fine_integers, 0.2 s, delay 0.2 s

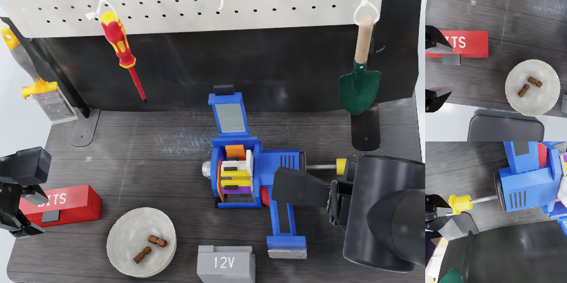R 558 -242 87, 70 3 -71, 71 -16 69, 0. L 437 291 117, 3 -18 -98, -98 -18 0, 50. Camera 154 -200 856, 49 23 -84, 12 -97 -19
55762,-24166,8739,19271,16584,8202,0,43705,29082,11700,23218,-19282,2147,5002

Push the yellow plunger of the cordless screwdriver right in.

55854,-25939,7658,18226,17354,7729,0,43705,29079,11702,23226,-19272,2152,4996
